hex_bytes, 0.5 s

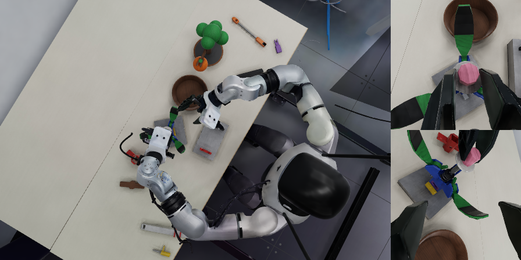R -19 913 77, -71 58 -40, -70 -52 48, 69. L -91 928 24, 24 71 66, 94 -1 -34, 19. Camera 1083, 0 100 4, 100 0 0

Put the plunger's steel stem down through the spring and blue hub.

80080080080080080022378F800878800800800E90
